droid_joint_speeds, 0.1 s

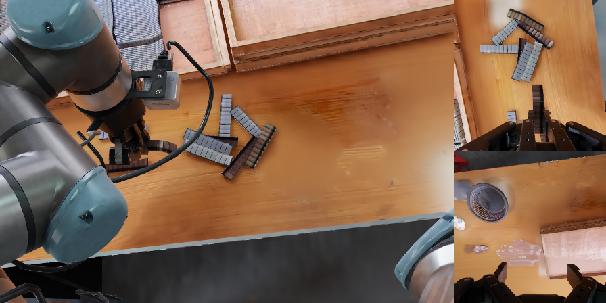R joints 46 -127 112 -96 -70 -41, 374 -361 412, 48 1 -88, -2 100 0, 88. L joints 45 -108 145 -128 -89 -134, 300 205 67, 2 0 -100, -100 0 -2, 17. Camera 7 5 713, 39 10 -91, 4 -100 -9

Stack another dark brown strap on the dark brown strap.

[0.00, 0.00, 0.00, 0.00, 0.00, 0.00, 0.00, -0.04, -0.01, 0.00, 0.01, 0.03, -0.04, 0.92]
